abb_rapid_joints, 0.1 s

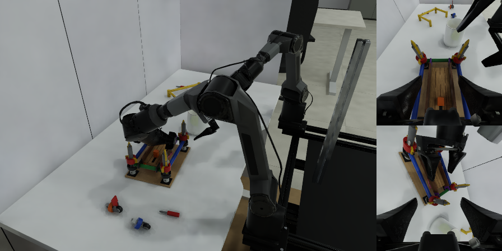R joints 69 115 -87 -47 44 17, 295 108 124, 65 25 -72, 76 -29 58, 99. L joints 4 108 -70 -53 65 117, 366 179 86, 8 -72 -69, -99 -11 0, 85. Camera -31 842 643, 34 -77 -55, -91 -41 0
T_ROB_R: MoveAbsJ [68.7,114.6,-86.7,-47.4,44.1,17.0], vmax, fine, tool0;
T_ROB_R: g_MoveTo 98.9;
T_ROB_L: MoveAbsJ [4.3,107.7,-69.5,-52.7,65.1,116.7], vmax, fine, tool0;
T_ROB_L: g_MoveTo 84.5;

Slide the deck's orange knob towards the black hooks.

T_ROB_R: MoveAbsJ [66.9,109.2,-79.6,-47.9,41.5,16.6], vmax, fine, tool0;
T_ROB_R: g_MoveTo 99.8;
T_ROB_L: MoveAbsJ [0.8,106.6,-69.8,-52.8,62.6,111.4], vmax, fine, tool0;
T_ROB_L: g_MoveTo 85.6;
